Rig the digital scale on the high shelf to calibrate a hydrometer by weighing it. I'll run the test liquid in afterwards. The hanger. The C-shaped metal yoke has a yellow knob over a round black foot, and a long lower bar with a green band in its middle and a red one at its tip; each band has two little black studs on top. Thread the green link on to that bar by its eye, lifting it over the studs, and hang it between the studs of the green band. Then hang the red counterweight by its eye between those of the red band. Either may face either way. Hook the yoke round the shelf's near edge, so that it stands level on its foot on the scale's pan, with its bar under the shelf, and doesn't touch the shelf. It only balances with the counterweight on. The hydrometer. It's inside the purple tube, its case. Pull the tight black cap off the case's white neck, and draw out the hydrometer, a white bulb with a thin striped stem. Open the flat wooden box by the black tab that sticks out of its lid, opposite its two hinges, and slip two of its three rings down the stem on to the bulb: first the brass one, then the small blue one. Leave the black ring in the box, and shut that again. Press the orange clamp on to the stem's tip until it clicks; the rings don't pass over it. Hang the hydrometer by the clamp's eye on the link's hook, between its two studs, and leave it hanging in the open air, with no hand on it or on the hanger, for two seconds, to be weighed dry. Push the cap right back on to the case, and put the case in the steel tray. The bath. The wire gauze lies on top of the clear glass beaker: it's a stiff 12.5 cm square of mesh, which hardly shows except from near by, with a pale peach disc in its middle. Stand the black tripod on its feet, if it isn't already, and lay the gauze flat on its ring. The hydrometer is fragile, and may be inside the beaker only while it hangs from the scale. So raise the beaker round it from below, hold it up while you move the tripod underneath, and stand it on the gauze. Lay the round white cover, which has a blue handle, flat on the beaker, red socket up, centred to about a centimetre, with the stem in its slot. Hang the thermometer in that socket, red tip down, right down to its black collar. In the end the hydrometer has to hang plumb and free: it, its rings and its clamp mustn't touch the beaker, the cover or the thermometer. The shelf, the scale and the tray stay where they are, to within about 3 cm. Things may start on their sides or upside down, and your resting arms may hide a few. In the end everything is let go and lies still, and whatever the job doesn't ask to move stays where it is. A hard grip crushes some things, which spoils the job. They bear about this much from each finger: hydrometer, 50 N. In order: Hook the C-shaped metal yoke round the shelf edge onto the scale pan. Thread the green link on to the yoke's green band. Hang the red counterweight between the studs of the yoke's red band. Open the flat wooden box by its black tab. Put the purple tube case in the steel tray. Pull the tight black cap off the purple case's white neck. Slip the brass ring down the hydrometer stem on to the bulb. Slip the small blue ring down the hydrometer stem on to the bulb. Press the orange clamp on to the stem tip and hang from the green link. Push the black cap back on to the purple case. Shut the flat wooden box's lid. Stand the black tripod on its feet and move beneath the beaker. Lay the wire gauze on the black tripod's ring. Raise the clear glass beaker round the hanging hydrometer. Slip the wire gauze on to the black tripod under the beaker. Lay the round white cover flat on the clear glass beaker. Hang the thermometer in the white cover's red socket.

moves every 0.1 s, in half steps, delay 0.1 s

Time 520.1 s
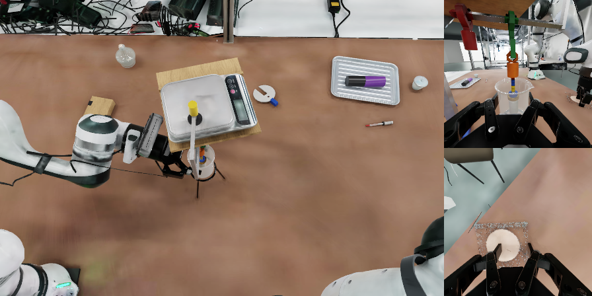C566 R515756225504600497429505570066e588603246 L492705332596513476475500403068e334642316

R522498471
R522498471
R522498471
R522498471
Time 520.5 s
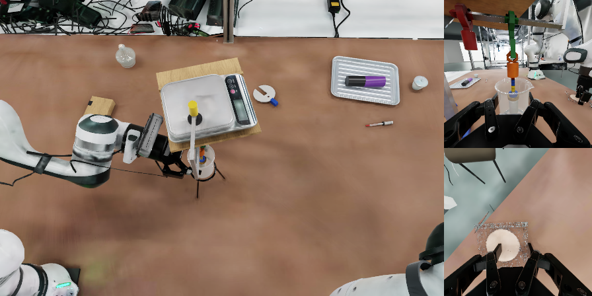C566 R518756221504600497429505570066e590602245 L492705332596513476475500403068e334642316

R522498471
R522498471
R522498471
R524498472
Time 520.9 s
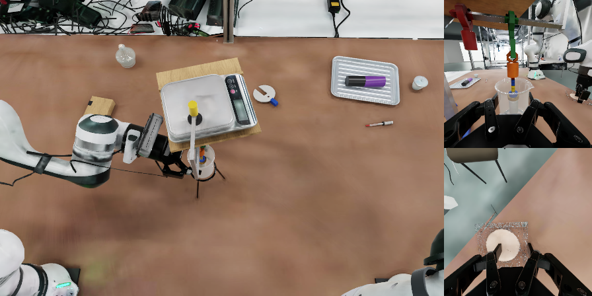C566 R521756218504600497429505570066e591601243 L492705332596513476475500403068e334642316

R522498473
R517496477
R516496479
R515496477
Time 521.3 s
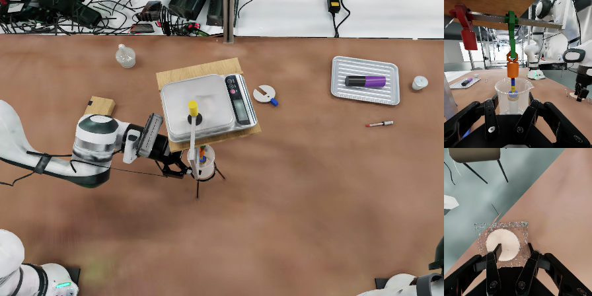C566 R524756216504600497429505570066e592600242 L492705332596513476475500403068e334642316

R512496480
R510496481
R507496484
R504496486
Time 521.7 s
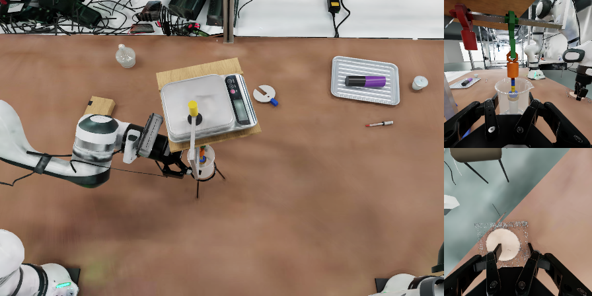C566 R526756214504600497429505570066e592600242 L492705332596513476475500403068e334642316

R502496487
R501496489
R501496489
R499496490
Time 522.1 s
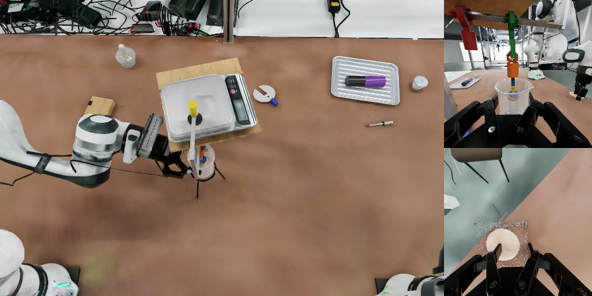C566 R527756213504600497429505570066e593600241 L492705332596513476475500403068e334642316

R498496494
R496496501
R494498505
R494496505
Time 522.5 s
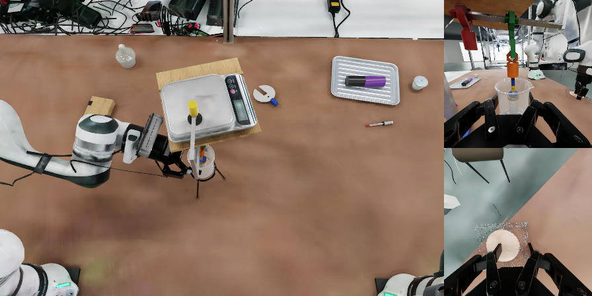C566 R527756212504600497429505570066e593600241 L492705332596513476475500403068e334642316

R495496504
R496496501
R497498500
hold
R497494500
R497492500
R496482501
R494474502
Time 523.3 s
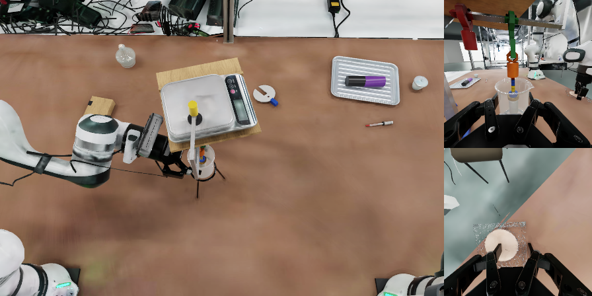C566 R526755212504600497429504570066e593599241 L492705332596513476475500403068e334642316

R496470495
R497470487
R498476470
R498482452
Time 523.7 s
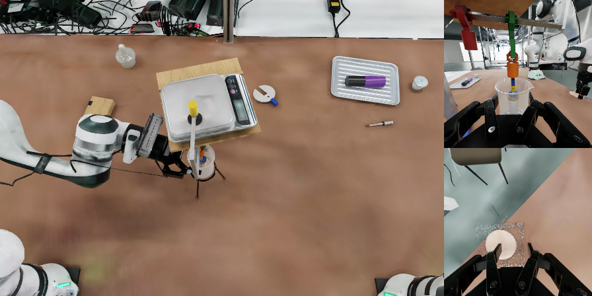C566 R525752212502600497429503571066e595598240 L492705332596513476475500403068e334642316

R495490439
R490494430
R486496428
R480500427
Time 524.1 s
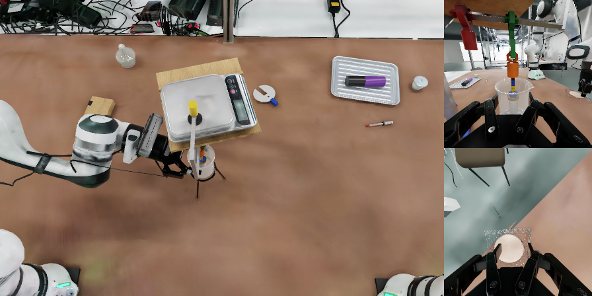C566 R526750205501600498429503570066e596598238 L492705332596513476475500403068e334642316

R479504429
R477510427
R476514426498502494500
R475518424498502494500
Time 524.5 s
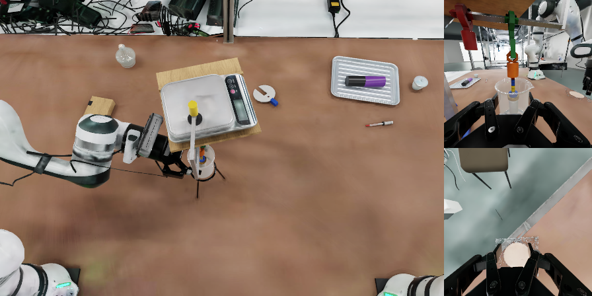C566 R525748196501600498429502570066e596598235 L492705332596513476475500403068e334642316

R475522434498500494500
R476526441499500493500
R478532459500500494500
R480536470
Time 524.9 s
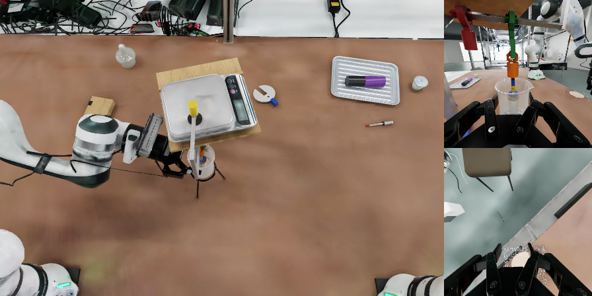C566 R524748188501600497429503571066e594600233 L492705332596513476475500403068e334642316

R482538482
R481540490
R479538494
R478536495
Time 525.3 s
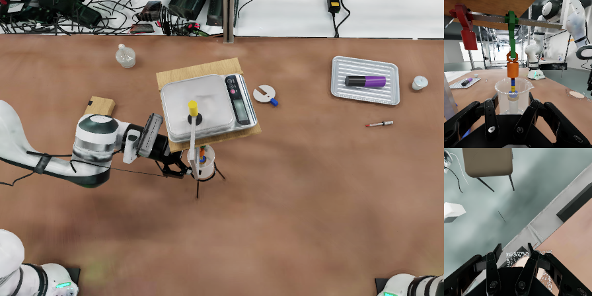C566 R524751185503600497430504571066e592602231 L492705332596513476475500403068e334642316

R475534495
R475532492
R475532492
R475532492
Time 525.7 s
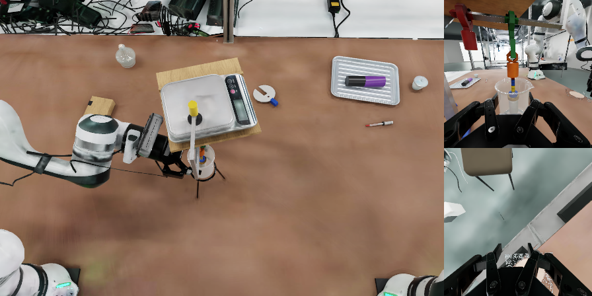C566 R524753185503600497430504571066e590603231 L492705332596513476475500403068e334642316

R476534494
R476534494
R476530494
R478528493
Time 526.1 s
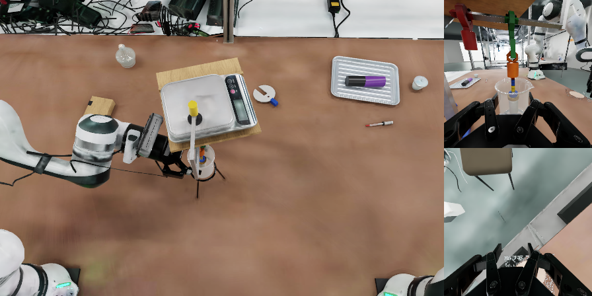C566 R524755185503600497430504571066e589604231 L492705332596513476475500403068e334642316

R478524493
R478522493
R476522494
R476520494
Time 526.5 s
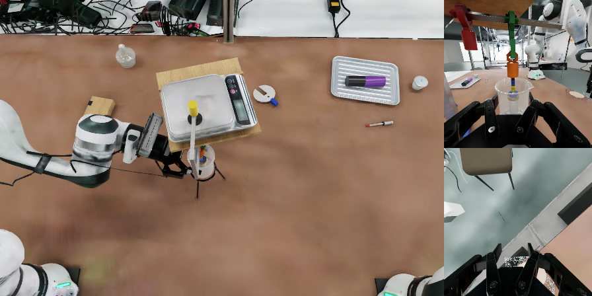C566 R524756185503600497430504571066e588604231 L492705332596513476475500403068e334642316

R479520494
R483518496
R486514496
R486512496
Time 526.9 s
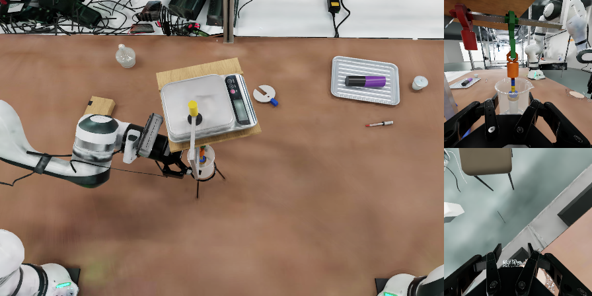C566 R523757185503600497430504571066e587605230 L492705332596513476475500403068e334642316

R489512496
R490510498
R490508498
R492508499
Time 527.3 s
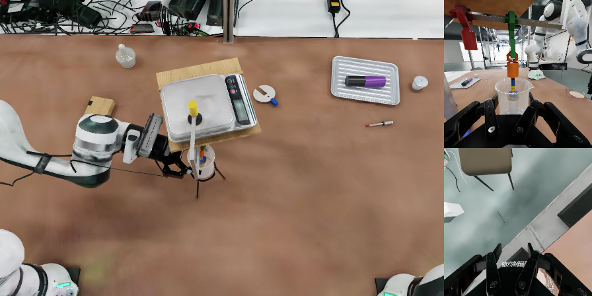C566 R522757185503600497429504571066e586606230 L492705332596513476475500403068e334642316

R492506499
R492508499
R493508498
R493508498
R493508498
R493506498
R493506498
R493506498
R494506500
R494506500
R494504500
R494504500
R496504501
R496504501
R497504500
R497504500
R497504500
R497504500
R497504500
R497504497503500500500
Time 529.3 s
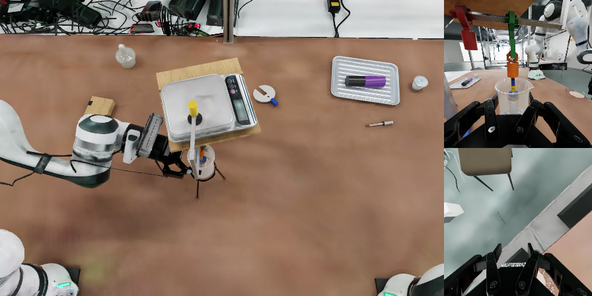C566 R522758184503600497429504571066e586606230 L492705332596513476475500403068e334642316

R499502493505502503500
R505500485516504510500
R510498475524506516500
R517494467532506520500
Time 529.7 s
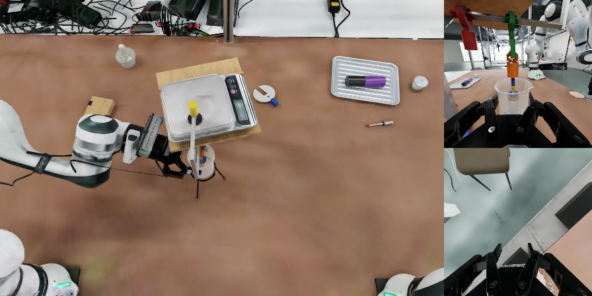C566 R521759184500600501430499572066e586607227 L492705332596513476475500403068e334642316

R520490462535508523500
R520486468538508523500
R516484476539508524500
R513486484539508524500
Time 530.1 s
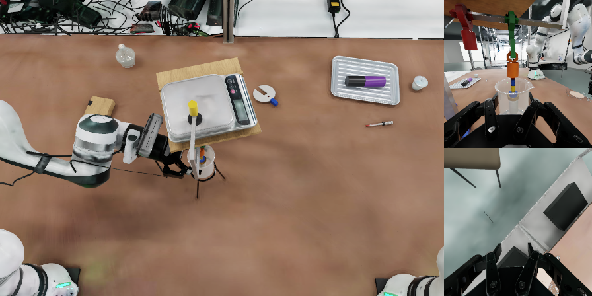C566 R525758178489597519434478572066e591607216 L492705332596513476475500403068e334642316

R510490487540510526500
R509494489540510526493
R508498491540510526493
R509500492539510524489
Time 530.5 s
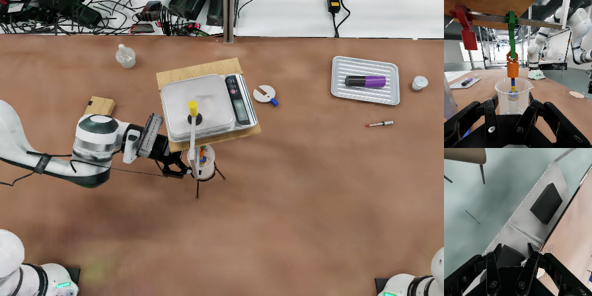C566 R527756175477589539442455568062e596609206 L492705332596513476475500403068e334642316

R509500495539510524495
R509500498541508523492
R508500501542508525500
R510500502542508525493
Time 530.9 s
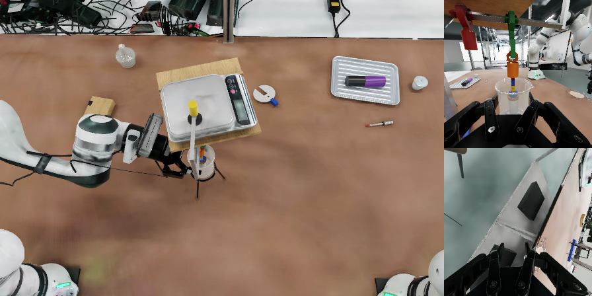C566 R530755174468576557452435560052e599614196 L492705332596513476475500403068e334642316

R511500504542510525500e498566439
R512500505542510525492e493572443
R514502507541510523500
R516504507541510523492
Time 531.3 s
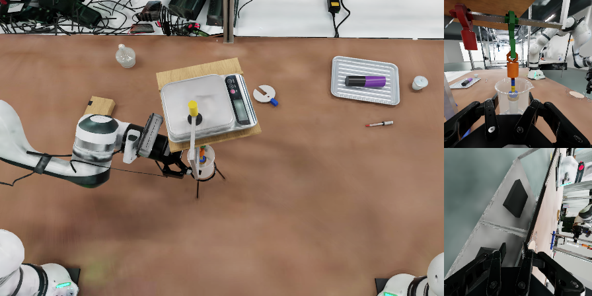C566 R531754174461557572466418546044e601623187 L492705332596513476475500403068e334642316

R519504507541510523500
R522502507541510523493e488594455
R521502509539510522500e483598462
R519504510538512520494
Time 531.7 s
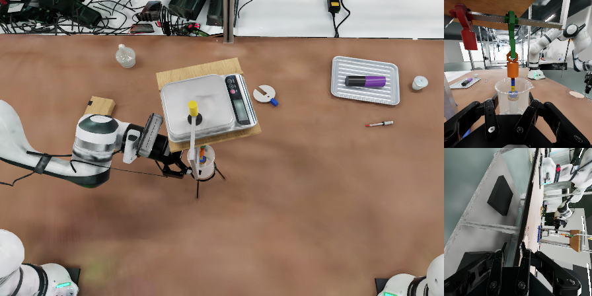C566 R534753175457536583480407530036e602634179 L492705332596513476475500403068e334642316

R517508514534512515500
R516506515533512514500e479592481
R519504513530512514500e478588487
R522504510526512509500
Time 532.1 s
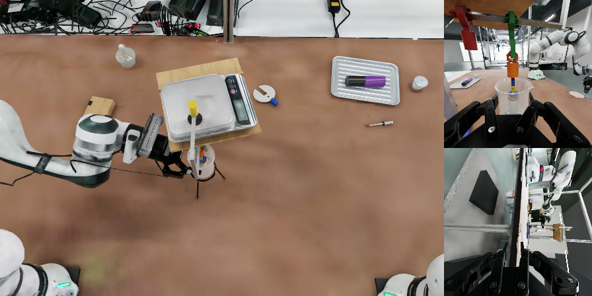C566 R535753176457518588491402516032e601645175 L492705332596513476475500403068e334642316

R520508512521512506500
R516506513515510503500
R513504512513510500500e472540508
R513502510510508499500e471528512
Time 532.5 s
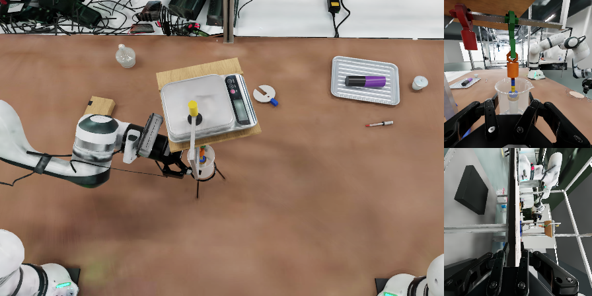C566 R536753177458504591500400505032e600655173 L492705332596513476475500403068e334642316

R516502510507510496500
R513506512503510495500
R512504514502510493500
R512502511503508492500
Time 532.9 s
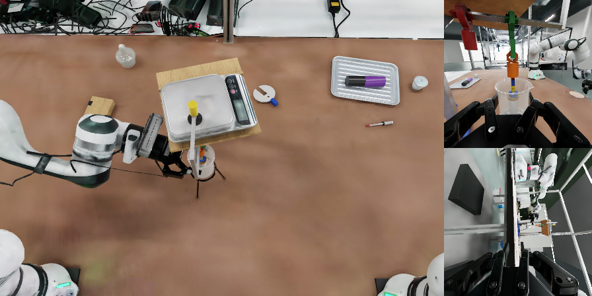C566 R537753177459499591503400501032e598659173 L492705332596513476475500403068e334642316

R515502511503508492500e472504516
R515502511502508490500e472504516
R515506511501508492500
R512506514501508492500
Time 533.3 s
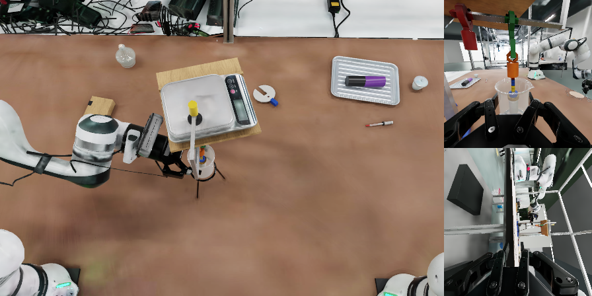C566 R537753177458498591503400500032e597660174 L492705332596513476475500403068e334642316

R512504514501508492500
R513502512502508490500
R515502511502508490500
R515502511502508490500
R515502511502508490500
R513502512502508490500
R513502512502508490500
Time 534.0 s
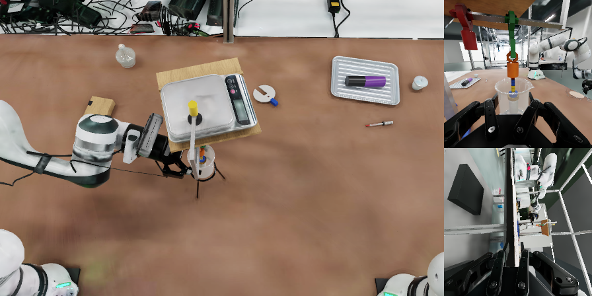C566 R536753177459499591503400500032e596660174 L492705332596513476475500403068e334642316

R512504511501508492500
R509504508501506492500
R509502508502506493500
R509502508502506493500
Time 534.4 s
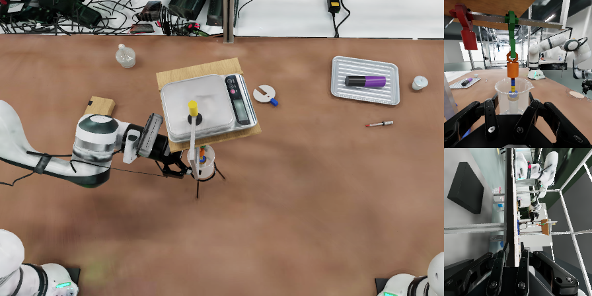C566 R537753177460499592503400500032e595660175 L492705332596513476475500403068e334642316

R509502508502506493500
R509502508502504493500
R509502508502504493500
R508502506502504493500
R507502505502504493500
R507500505502504493500
R507500505500504494500
R507500505500504494500
R507500505500504494500
R507500505500504494500
R507500505500504494500
R505500503500504494500
